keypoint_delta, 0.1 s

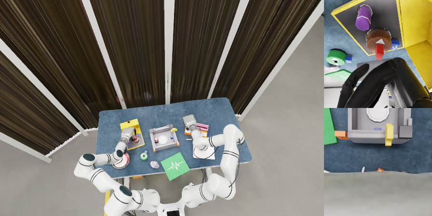R 153 1148 587, -29 96 -5, -26 -2 97, 22, tips -17 98 107, -35 117 134, -30 86 77, -42 85 60, -61 80 54. L -240 1212 536, 52 86 -1, 4 -1 100, 33, tips 10 92 114, 33 120 142, 31 83 84, 45 84 68, 61 80 58. Camera 1296, -2 83 55, 100 3 0

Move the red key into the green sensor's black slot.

R500500500502500494499500506t500500499i500500500 L501502510504501473489500484l500500500
